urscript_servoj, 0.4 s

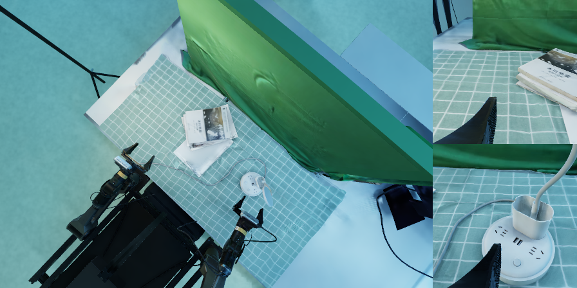R joints 9 75 -25 -2 -18 4, 350 -254 149, 86 11 -49, 12 -99 -3, 100. L joints 2 -2 1 1 13 -2, 184 317 167, 98 9 -19, 9 -100 1, 100. Camera 385 22 1096, 7 6 -100, 67 -74 0
servoj([0.1611, 1.3042, -0.4349, -0.0390, -0.3139, 0.0649]) # right
rq_move(0) # right
servoj([0.0423, -0.0327, 0.0160, 0.0089, 0.2287, -0.0350]) # left
rq_move(0) # left

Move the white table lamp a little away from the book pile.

servoj([0.1832, 1.4655, -0.4982, -0.0115, -0.4067, 0.0250]) # right
